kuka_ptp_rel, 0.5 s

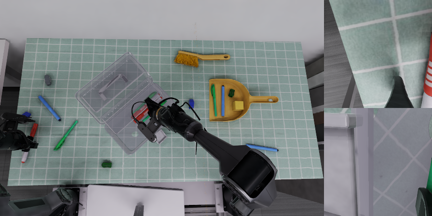R joints 44 110 -66 -1 29 -88, 307 -8 41, 26 24 -94, 69 63 35, 10. L joints 40 98 -43 -2 38 55, 198 467 14, 0 0 -100, -21 -98 0, 42. Camera 147 12 868, 21 -6 -98, -1 -100 6

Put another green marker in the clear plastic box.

R: PTP_REL {A1 -0.02, A2 0.03, A3 0.06, A4 0.02, A5 -0.07, A6 -0.02}
R: GRIP(0.0)
L: PTP_REL {A1 0.08, A2 -0.09, A3 -0.07, A4 0.00, A5 0.16, A6 0.07}
L: GRIP(41.2)
